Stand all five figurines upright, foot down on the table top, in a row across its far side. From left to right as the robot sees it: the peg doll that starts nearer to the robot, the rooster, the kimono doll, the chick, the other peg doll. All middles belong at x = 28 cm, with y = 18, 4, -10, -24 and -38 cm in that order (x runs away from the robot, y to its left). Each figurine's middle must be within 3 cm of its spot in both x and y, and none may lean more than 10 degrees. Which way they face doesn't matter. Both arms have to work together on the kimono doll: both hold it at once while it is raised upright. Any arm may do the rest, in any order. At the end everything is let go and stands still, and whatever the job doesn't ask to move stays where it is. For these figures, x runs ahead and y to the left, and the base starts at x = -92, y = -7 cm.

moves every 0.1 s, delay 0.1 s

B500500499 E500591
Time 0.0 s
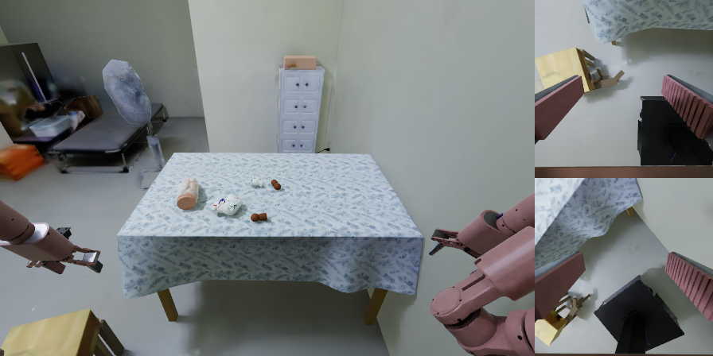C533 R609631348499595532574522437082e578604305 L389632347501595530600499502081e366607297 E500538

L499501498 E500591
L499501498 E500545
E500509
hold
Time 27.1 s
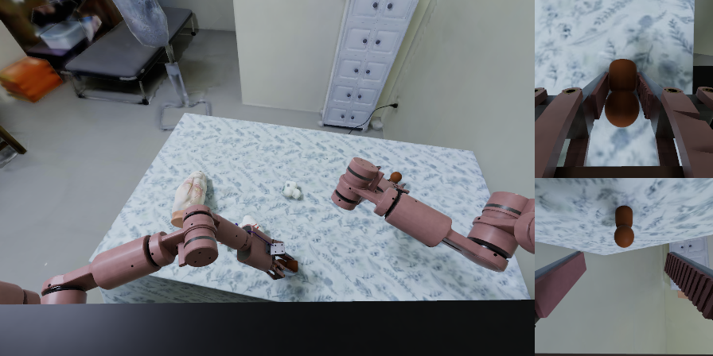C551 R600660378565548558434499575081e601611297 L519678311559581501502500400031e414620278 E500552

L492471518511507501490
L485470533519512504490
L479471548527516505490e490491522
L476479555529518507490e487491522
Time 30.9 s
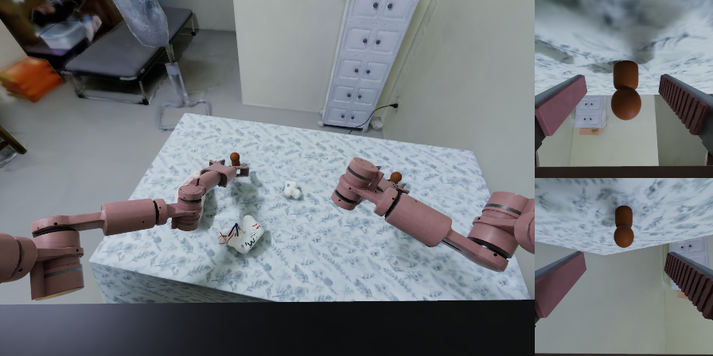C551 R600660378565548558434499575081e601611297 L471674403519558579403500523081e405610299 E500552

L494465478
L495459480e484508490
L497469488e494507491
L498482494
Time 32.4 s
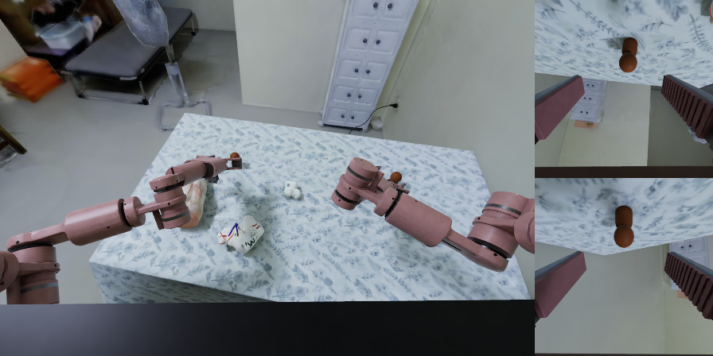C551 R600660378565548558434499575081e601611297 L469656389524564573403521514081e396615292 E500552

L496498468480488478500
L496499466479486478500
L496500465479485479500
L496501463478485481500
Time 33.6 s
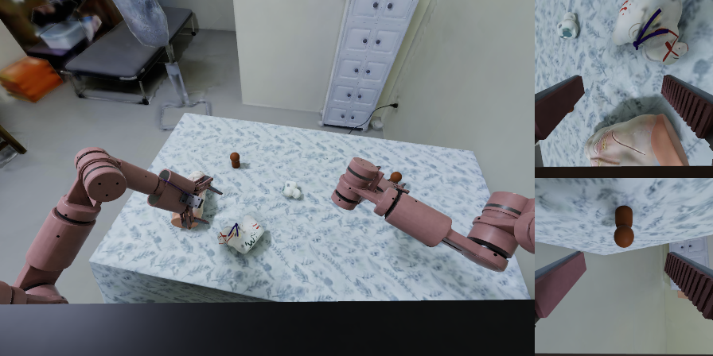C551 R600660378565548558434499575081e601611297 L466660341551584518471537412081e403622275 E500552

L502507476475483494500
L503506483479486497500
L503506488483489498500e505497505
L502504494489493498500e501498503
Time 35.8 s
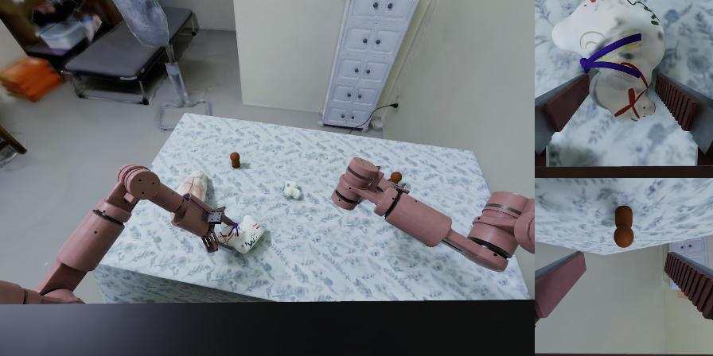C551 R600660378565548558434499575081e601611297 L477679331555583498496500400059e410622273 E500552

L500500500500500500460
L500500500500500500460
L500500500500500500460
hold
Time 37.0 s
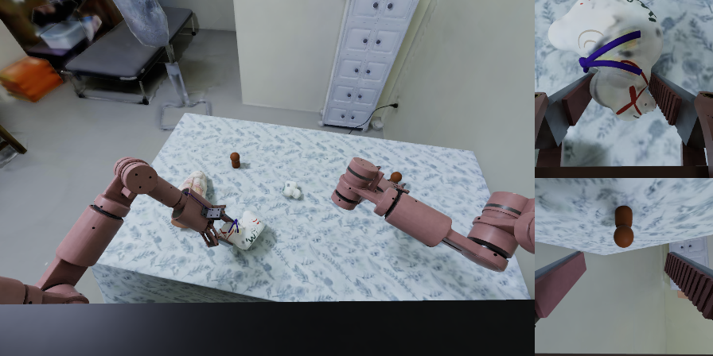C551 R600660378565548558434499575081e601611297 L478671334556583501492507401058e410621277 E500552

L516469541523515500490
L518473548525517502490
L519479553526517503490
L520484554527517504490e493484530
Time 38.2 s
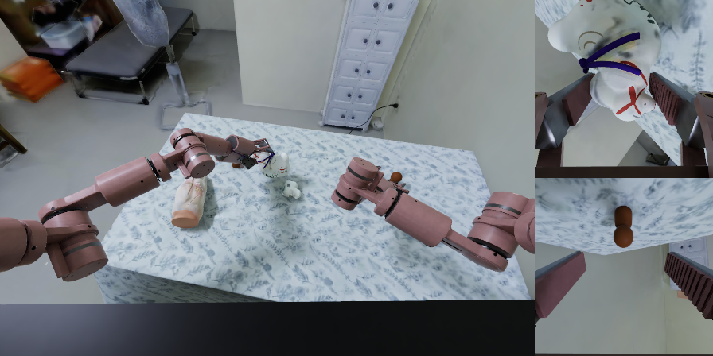C551 R600660378565548558434499575081e601611297 L500660401550567556423563493058e415601305 E500552

L507517519515508511490e518489503
L504517509509505506490
L501517502504502503490
L501514500
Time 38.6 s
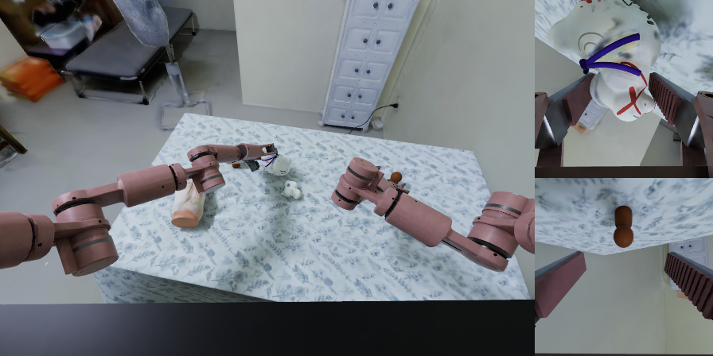C551 R600660378565548558434499575081e601611297 L501668406547563562416554508058e422598306 E500552

L501510499
L500506499
L500503500
hold
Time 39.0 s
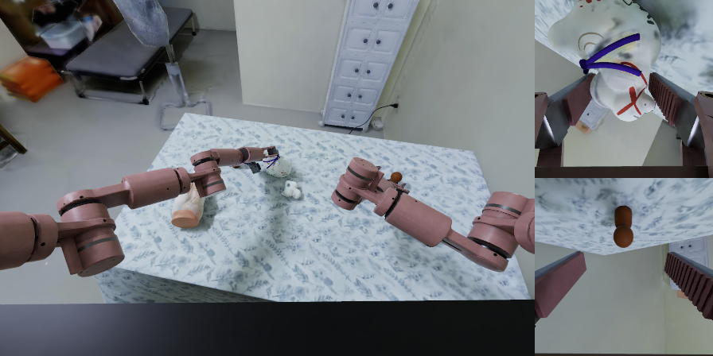C551 R600660378565548558434499575081e601611297 L503668406548562562417554510058e424597305 E500552

hold
hold
hold
L499500500500500500520
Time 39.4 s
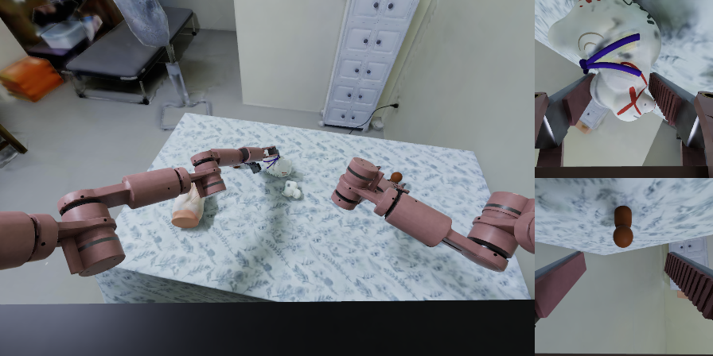C551 R600660378565548558434499575081e601611297 L503668406548562562417554510058e424597305 E500552

L499500500500500500520
L500501500500500500518
L500500500500500500505
hold
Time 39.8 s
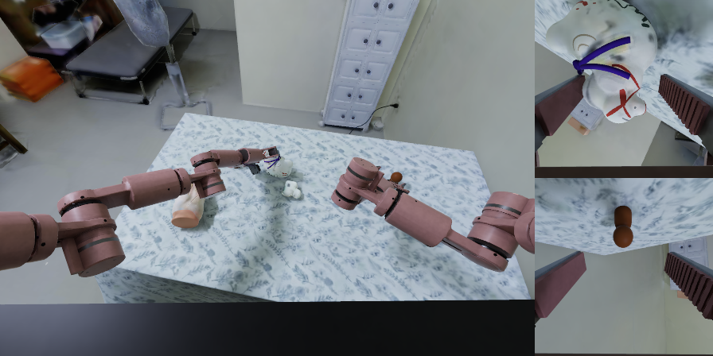C551 R600660378565548558434499575081e601611297 L503669406548562562417554509077e424597305 E500552

hold
hold
L499498499500500500505
L497495497500500500505
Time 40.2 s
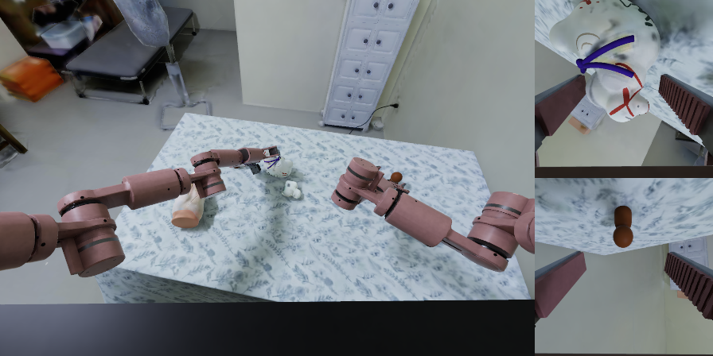C551 R600660378565548558434499575081e601611297 L503668406548562562417555510078e422599305 E500552

L494489493
L491485489
L489477486
L488469485
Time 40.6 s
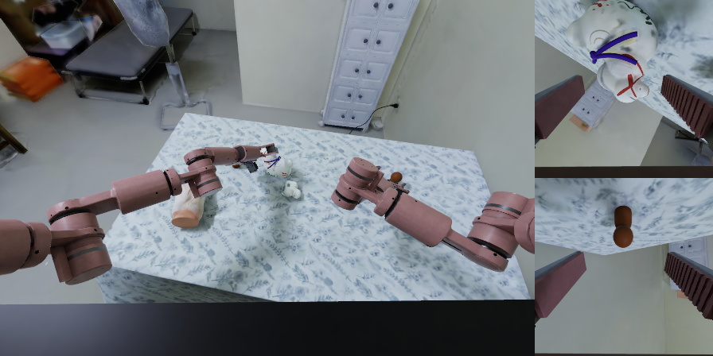C551 R600660378565548558434499575081e601611297 L499660402548562562417554509080e415603303 E500552

L490466488
L492466490
L495476494
L498486497e492496506
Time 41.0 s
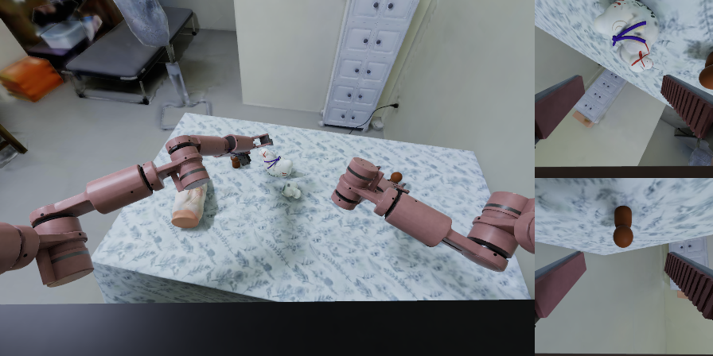C551 R600660378565548558434499575081e601611297 L496647397548562562417555509080e407605304 E500552

L499493499e494496505
L499498500
hold
hold
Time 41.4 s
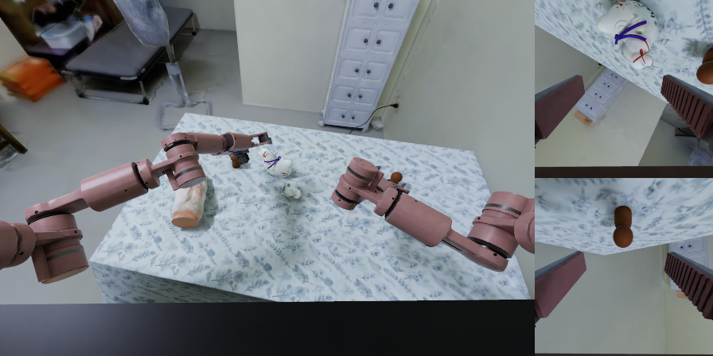C551 R600660378565548558434499575081e601612297 L495646396548562562417554509080e406604304 E500552

hold
R497501500500500504500
R493501501501500508500
R483500501501500516500
R475501500500500523500
R467501501500502529500
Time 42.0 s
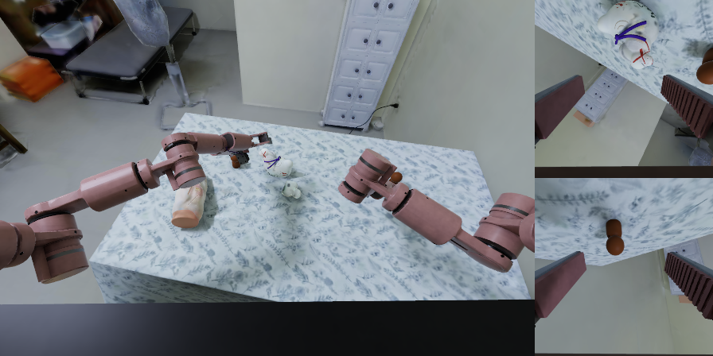C551 R592660377552562558435484575081e604612297 L495646396548562562417554509080e406604304 E500552

R461502501499503532500
R458503501497504532500
R457503501495505532500
R455503501493506531500
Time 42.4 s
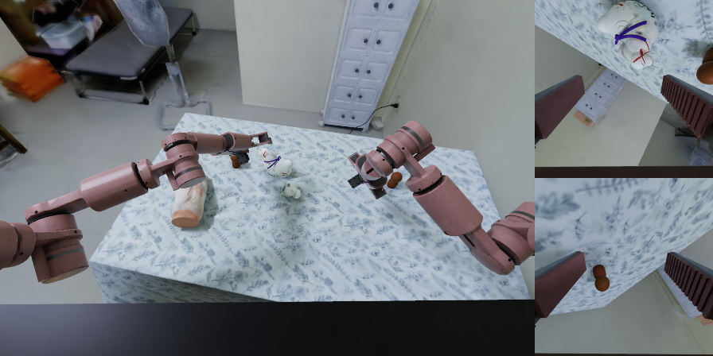C551 R573662377518584551454461580081e606613297 L495646396548562562417554509080e406604304 E500552

R454504501492507531500
R454505501490508530500
R455506499487508529500
R456506499485507529500
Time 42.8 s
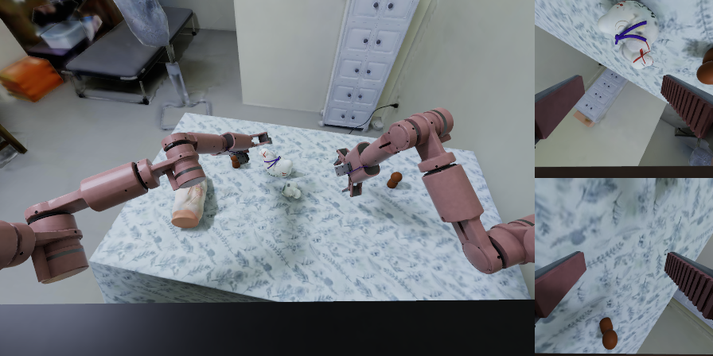C551 R553664377482592536483461591081e601613298 L495646396548562562417554509080e406604304 E500552

R457506500484507528500
R461507501483507526500e481491510
R465507500482506524500
R473505500485505519500
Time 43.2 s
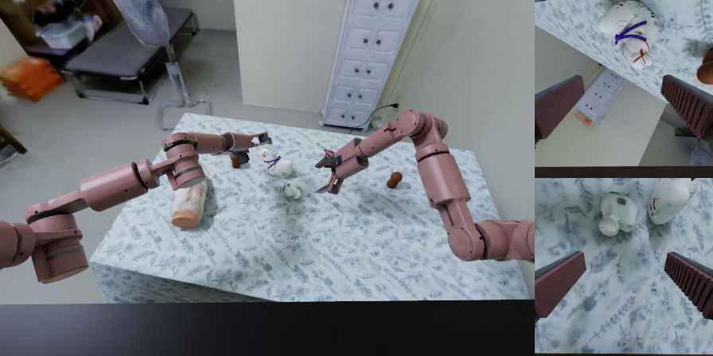C551 R536667377449585515505486599081e595609302 L495646396548562562417554509080e406604304 E500552

R482504501488504514500
R489502500492502508500
R494500500496501504500
R497500501
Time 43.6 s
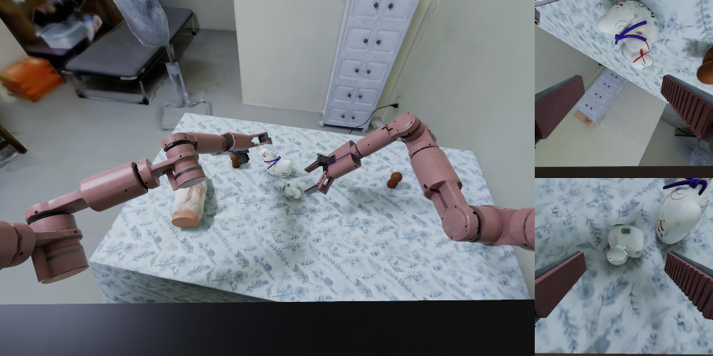C551 R530668376437578506509500600081e593605307 L495646396548562562417554509080e406604304 E500552

hold
hold
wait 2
R498503500
R495507501
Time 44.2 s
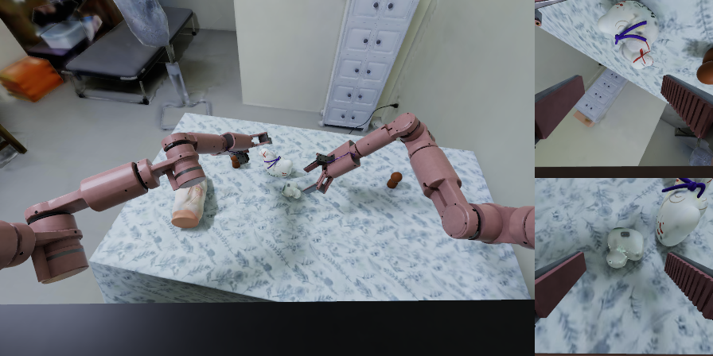C551 R529669376437577506510500600081e592604307 L495646396548562562417554509080e406604304 E500552

R490514502
R486519503500501500500
R484519502
R484518501
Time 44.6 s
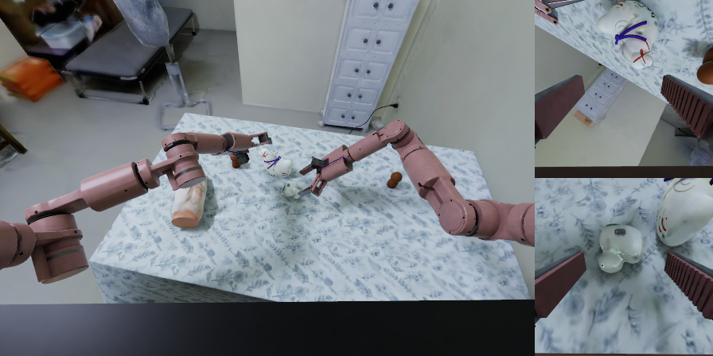C551 R525676378437578507511500599081e590602309 L495646396548562562417554509080e406604304 E500552

R488514500
R490510500
R493507501
R496504500
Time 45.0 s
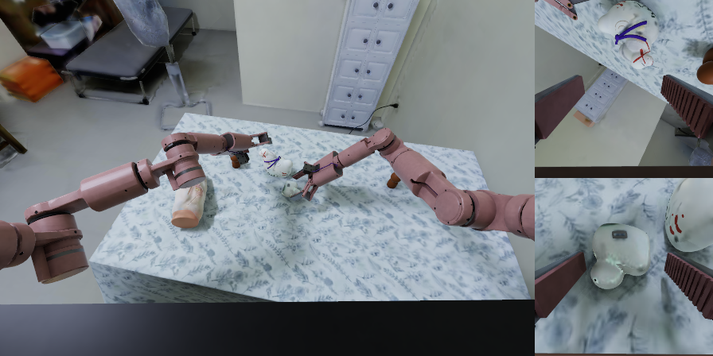C551 R520681378437578507511500599081e588598311 L495646396548562562417554509080e406604304 E500552

R499502500500500500460
R500500500500500500460
R500500500500500500460
R500500500500500500460
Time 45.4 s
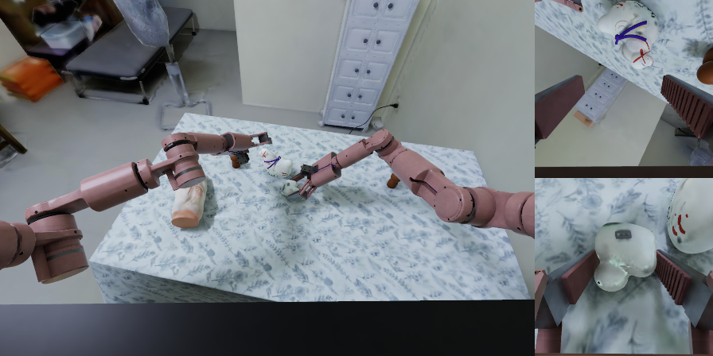C551 R520682378437578507511500599060e587598312 L495646396548562562417554509080e406604304 E500552

R500500500500500500460
R500500500500500500460
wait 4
R500494500
R500489500
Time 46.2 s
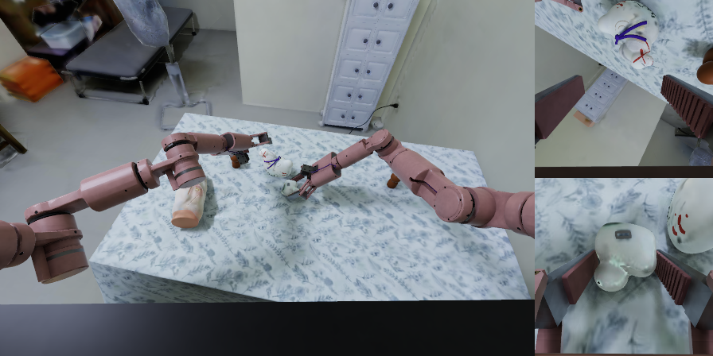C551 R520680378437578507510500599060e588599311 L495646396548562562417554509080e406604304 E500552

R503484501503499499490
R506481501506498497490
R513479503514495493490
R519476505520492489490
